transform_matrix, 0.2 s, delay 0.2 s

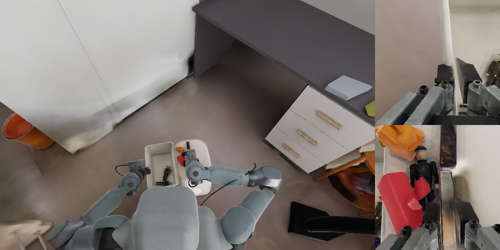R 411 -69 357, 50 7 -86, 13 -99 0, 15. L 381 196 296, 52 -11 -85, 9 -98 18, 8. Camera -6 -44 1542, 49 -1 -87, -1 -100 1
right matrix: 0.857 0.134 0.498 0.411 0.115 -0.991 0.068 -0.069 0.502 -0.001 -0.865 0.357; gripper: 0.015
left matrix: 0.852 0.089 0.515 0.381 0.168 -0.980 -0.108 0.196 0.495 0.179 -0.850 0.296; gripper: 0.008

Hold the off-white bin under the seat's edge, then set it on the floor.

right matrix: 0.857 0.130 0.499 0.411 0.113 -0.992 0.064 -0.061 0.503 0.002 -0.864 0.357; gripper: 0.000
left matrix: 0.853 0.089 0.515 0.381 0.168 -0.980 -0.108 0.196 0.495 0.179 -0.850 0.296; gripper: 0.000
